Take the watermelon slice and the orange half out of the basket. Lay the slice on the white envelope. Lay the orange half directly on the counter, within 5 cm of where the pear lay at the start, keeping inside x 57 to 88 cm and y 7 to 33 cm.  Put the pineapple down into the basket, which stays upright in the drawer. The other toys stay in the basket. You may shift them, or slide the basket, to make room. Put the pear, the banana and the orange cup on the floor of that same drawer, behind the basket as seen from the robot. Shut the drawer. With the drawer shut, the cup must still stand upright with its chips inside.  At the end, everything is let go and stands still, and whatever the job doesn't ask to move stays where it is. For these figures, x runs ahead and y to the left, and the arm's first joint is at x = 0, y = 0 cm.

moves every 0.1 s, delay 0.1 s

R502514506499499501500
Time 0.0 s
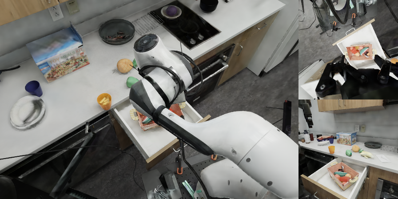C557 R513686367521597511403522491087e576626268

R503527512499498502500
R503527512
R505534515498498503500
R505537517498497503500
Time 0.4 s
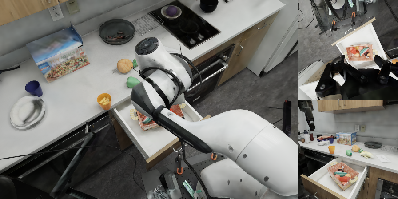C557 R514692369521597510403522490087e575625269

R506542519498496504500
R505535516498496504500
R505536516498496504500
R505537518498496504500
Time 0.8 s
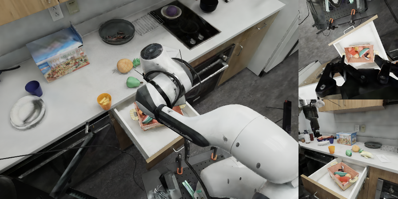C557 R515703373518598509403519488087e575624272

R505541519498496504500
R505534516499497504500
R506536517498497504500
R506537519499497504500
